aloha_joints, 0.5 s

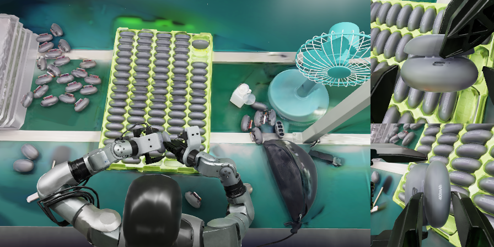R joints -35 -24 8 -22 101 57 -35, 280 9 133, 51 72 -47, 35 -67 -65, 26. L joints -70 75 -57 -31 -61 38 -15, 277 42 130, 35 -66 -67, -94 -28 -21, 81. Camera 13 -45 1083, 33 0 -94, 5 -100 1
[-1.220, 1.301, -0.998, -0.537, -1.069, 0.670, -0.260, 0.99, -0.611, -0.425, 0.146, -0.388, 1.763, 0.991, -0.616, 0.32]

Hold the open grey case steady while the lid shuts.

[-1.223, 1.301, -0.998, -0.535, -1.068, 0.671, -0.255, 0.36, -0.611, -0.425, 0.146, -0.388, 1.762, 0.991, -0.614, 0.00]
